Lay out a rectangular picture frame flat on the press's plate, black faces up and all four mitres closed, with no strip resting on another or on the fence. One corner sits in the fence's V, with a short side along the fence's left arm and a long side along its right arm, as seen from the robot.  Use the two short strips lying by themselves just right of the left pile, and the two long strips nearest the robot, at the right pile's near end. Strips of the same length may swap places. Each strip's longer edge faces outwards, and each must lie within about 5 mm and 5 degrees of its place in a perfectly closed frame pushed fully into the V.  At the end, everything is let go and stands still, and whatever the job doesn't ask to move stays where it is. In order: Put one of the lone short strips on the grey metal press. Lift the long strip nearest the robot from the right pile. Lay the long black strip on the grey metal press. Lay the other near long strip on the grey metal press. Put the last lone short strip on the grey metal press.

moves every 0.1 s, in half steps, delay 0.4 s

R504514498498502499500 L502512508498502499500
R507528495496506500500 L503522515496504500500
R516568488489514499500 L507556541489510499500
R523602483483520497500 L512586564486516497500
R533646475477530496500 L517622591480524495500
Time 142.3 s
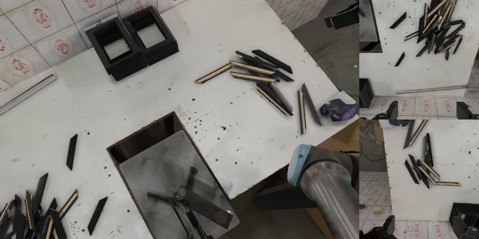C572 R592642359476589538415500447088 L401636248476587544414502449087

R540678470471536495500 L521650609473530494500
R545700466467540493500 L524668620472534493500
R548712465465542494500 L525680625469536494500
R548720465465544494462 L526686628467536493500
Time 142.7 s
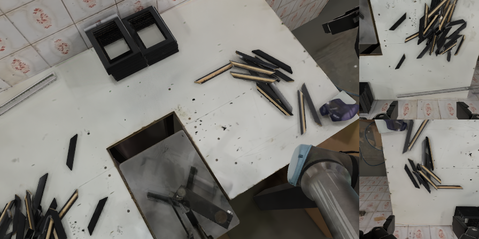C572 R594651358479591535412498453088 L401643253479589541412500453087

R546724464465544494462 L526690628467536493500
R544726463463544493462 L524694627467536493462
R543726465463544493490 L524696624467536493462
R540724466465544494478 L523698621467536493462
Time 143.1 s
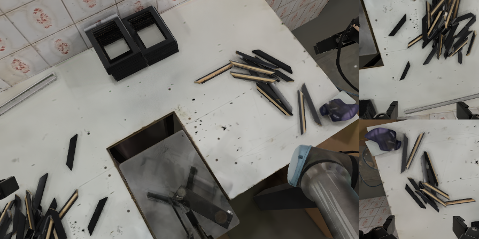C572 R600675354487596525405495469088 L404664268486594532406498466087

R537724468465542494493 L524696620469536494490
R530700471471536495500 L522700614469536494470
R525680477475530495500 L522702607469536494484
R515632481484522496500 L519692592473532494500
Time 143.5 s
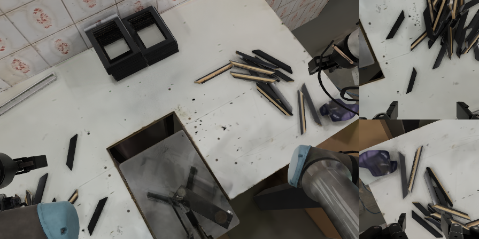C572 R605702350493599512401494488049 L407687283493598520402497481079

R510594487490514497500 L515678578476526493500
R505556491494508499500 L512642555484518496500
R503532495 L508608539489512496500
R501516498 L507568525494508499500
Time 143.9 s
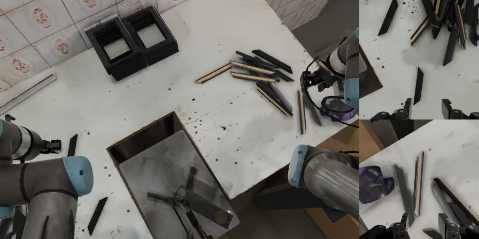C572 R609726347496600500400496503050 L409711297498600507400498496049

R501508498 L504540514
L502520508
L501510505
L500504504
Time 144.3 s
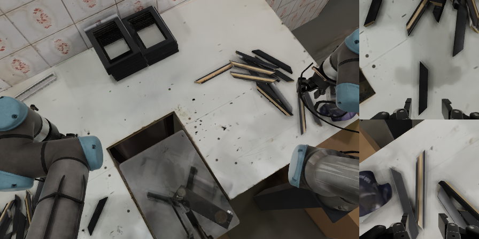C572 R609733346497600498400497506050 L411727303500600500400500503049

hold
hold
hold
hold
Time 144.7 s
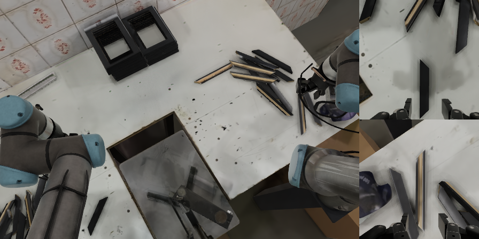C572 R609733346497600498400497506050 L411730303500600500400500504049

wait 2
R500498493500500500482 L500502491500500500487
R499500486500500500482 L502504485500500500487
R499502462500500500482 L500518468500500500487
R498504443 L499528453
R499514426 L499544449500500500493
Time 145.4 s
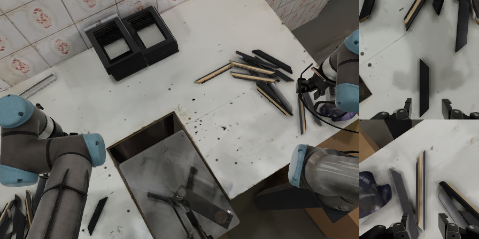C572 R609733346497600498400497506050 L411730304500600500400500505049

R499524414 L499556446
R498540418500498500500 L497560457
R499554430 L498558467
R498558451 L499550478
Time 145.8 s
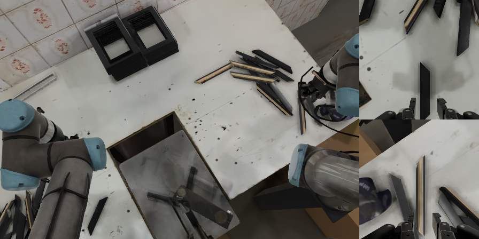C572 R609733342497600498400497507032 L411732300500600500400500505036

R499558469 L499540486
R499548481 L498528492
R499540490 L499518495
R500530496 L499512495
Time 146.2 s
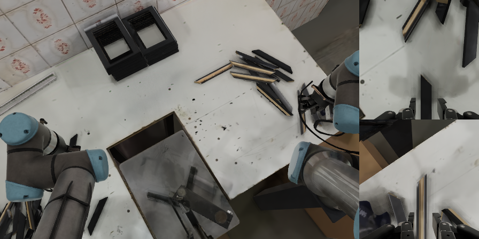C572 R609738332497600498400497506032 L411739296500600500400500505036

R499520497 L499508495
R501514498 L498506496500500500463
R501508498 L498506496500500500463
R500506500500500500468 L499504497500500500463
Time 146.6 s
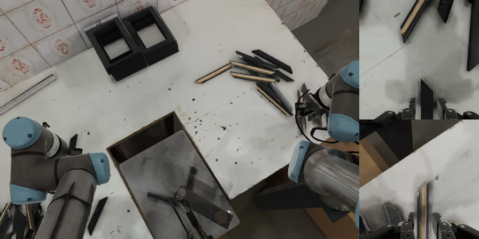C572 R609744330497600498400497506032 L411742295500600500400500505036

R500504500500500500468
R500504500500498500468 L500500500500500500471
L500498500500500500481
R500502500500500500481 L500498500500500500481
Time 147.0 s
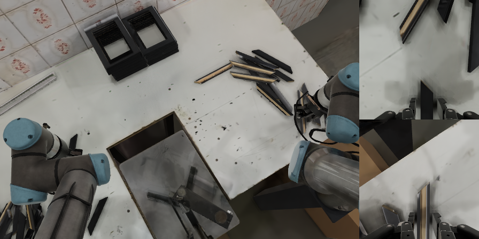C572 R609745330497600498400497506032 L411743295500600500400500505028

R499496497500500500481 L500498500500500500481
R499496497500500500481
R499496497
R499496497
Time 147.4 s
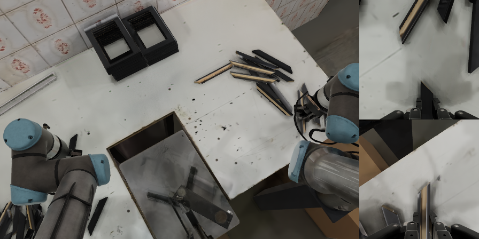C572 R609746330497600498400497506019 L411743295500600500400500505019

hold
R500492500 L500494500
R500488500 L502488501
R499466502 L507466500500510500490
R498444503 L513444498500520500490
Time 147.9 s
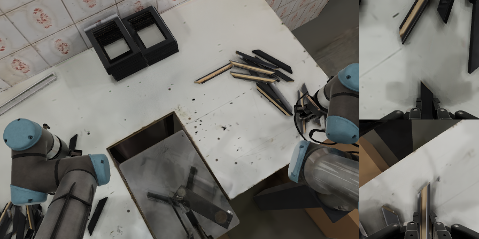C572 R609745330497600498400497506019 L411743295500600500400500505019

R493402505496502500490 L537422491500546500490
R484368507489504499490 L558408483500568500490
R470338508469512498490 L590418471501594498490
R456318509451520497490 L615434460501614498490
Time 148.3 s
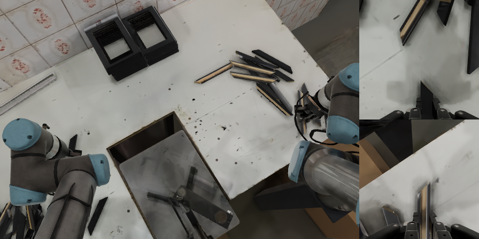C572 R609743329497600498400497506019 L411741294500600499400500507019

R438312511424532496490 L636460451500626500490
R423312514404540494490 L651480446500634500490
R404320519389546492490 L656500444500638500490
R391328525379548491490 L659514443500640500490
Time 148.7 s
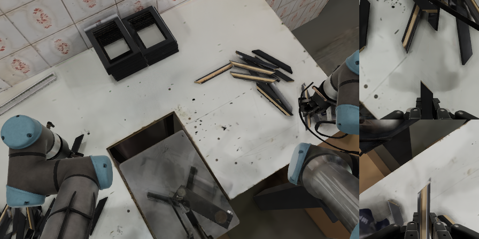C572 R606727330496599490400497509019 L419731292500600500407500536019

R376340531374550490490 L661524444501640498490
R365348535371552491490 L661530444501642498490
R354360541370552490490 L666538443501630498490
R345368545370552490490 L669542442500620500490
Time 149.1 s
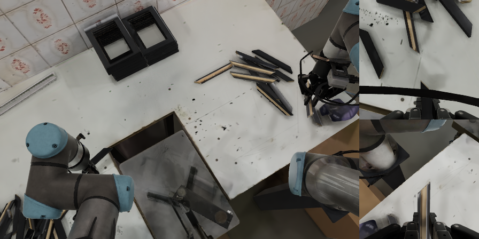C572 R597705331493588453403506525019 L437728285500600499441500581019

R338378550370552490490 L660542446500594500490
R333386554370552490490 L648540451500572500490
R327394558369554492490 L611530462502546501490
R325402561369554492490 L580522472503526499490
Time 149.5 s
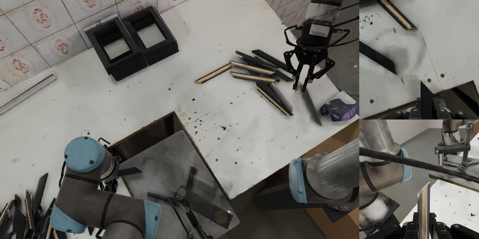C572 R580687335480552417411525537019 L456732279500600499494501600019

R329414561374552490490 L548514484503514499490
R335426563380548492490 L528508491501506498490
R363444555401540492490 L515504497
R388460547421532494490 L508502498
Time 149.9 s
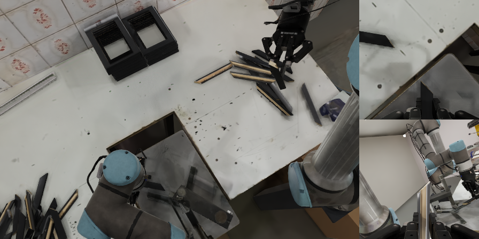C572 R560672340461502408420548535019 L473737273500600499522501598019

R424478533447520495490 L505500499
R454490520468512496490 L504500500
R475498511483506497490
R487502506492504498490
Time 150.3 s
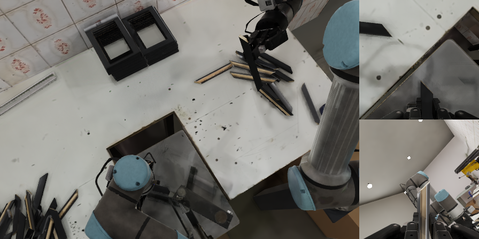C572 R542662346445463425427564523019 L476737272500600500524500597019

R494504503
R496506502
R497506501
R500504500
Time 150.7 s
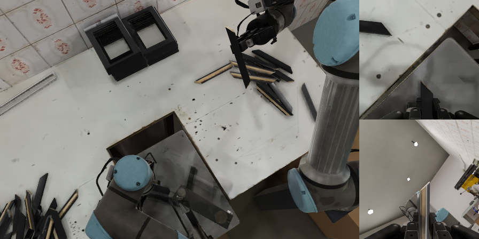C572 R536661349440455434429568518019 L476737272500600500524500597019

hold
hold
hold
hold
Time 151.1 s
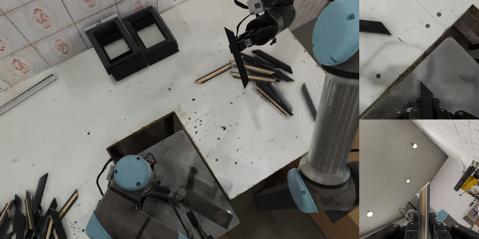C572 R536661349440455435429569518019 L476738272500600500524500597019

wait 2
L501502498
L505504496
L513508494
L522510490
L529514486
L534516485
L532514484
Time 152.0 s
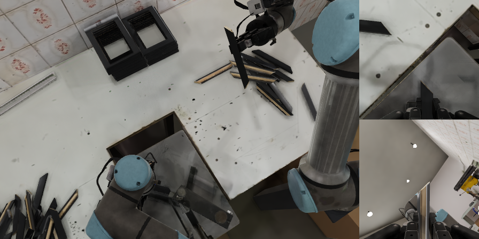C572 R536661349440455434429569518019 L477738272501600500524500597019

L530514485
L524512486
L518510489
L512506491
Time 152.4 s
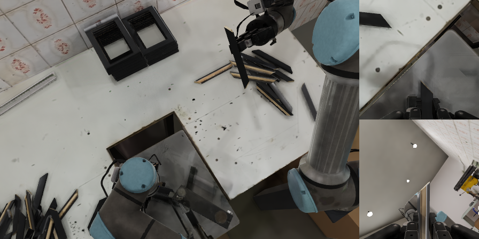C572 R536661349440455434429569518019 L480739271501600500524500597019

L506504494
L503502495
L502502497
hold
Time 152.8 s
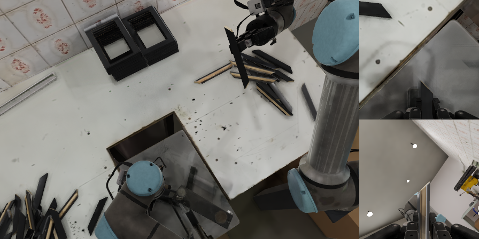C572 R536661349440455434429569518019 L483740269501600500524500597019

hold
L500500500500500500521
L500500500500500500521
L500498500500500500521
L500496500500500500521
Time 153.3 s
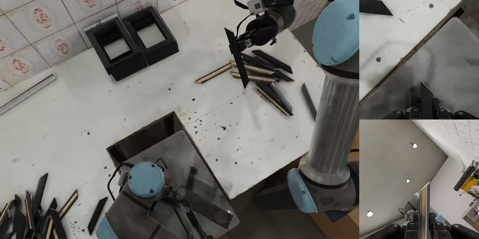C572 R536661349440455434429569518019 L483741269500600500524500597019

L495484501500500500520
L492472502500500500506
L479442513
L467414522
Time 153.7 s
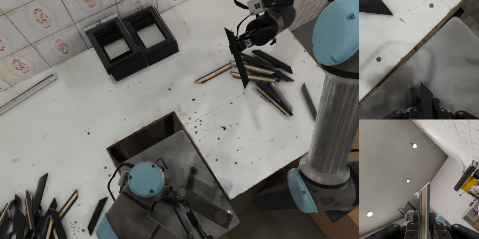C572 R536661349440455434429569518019 L483741269500600500524500597034

L457376540499490495500
L450348555500482488500
L460324574496464475500
L473310588494448462500
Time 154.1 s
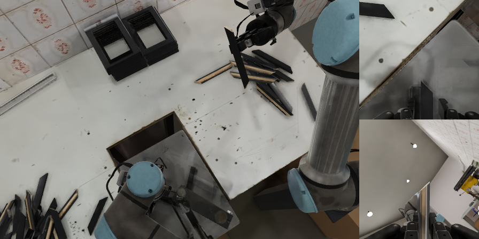C572 R536661349440455434429569518019 L482736269500600500524500597040

L496306604493428448500
L514306616492416438500
L539314628491406431500
L558322637489402427500
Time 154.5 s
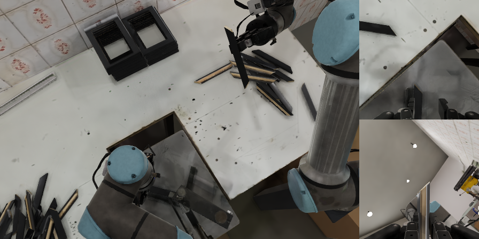C572 R536661349440455434429569518019 L477718276507600499515500599040

L580334642487400426500
L595342649488398424500
L610356650488398424510
L621364652488398424510
